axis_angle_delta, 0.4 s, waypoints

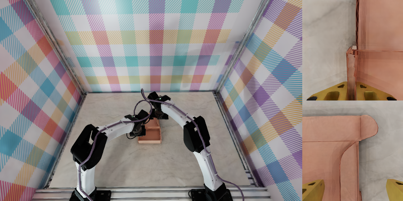R 447 -57 75, 25 0 -97, -1 -100 -1, 67. L 352 79 37, 27 0 -96, -1 -100 0, 6. Camera -56 -8 860, 64 0 -77, -1 -100 -1

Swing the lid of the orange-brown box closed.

right position: -0.4 0.3 -1.5; rotation: 0.24 0.96 0.15 3.1; gripper: 3.0
left position: -0.4 0.1 -0.4; rotation: 0.01 0.96 -0.29 1.4; gripper: 0.0
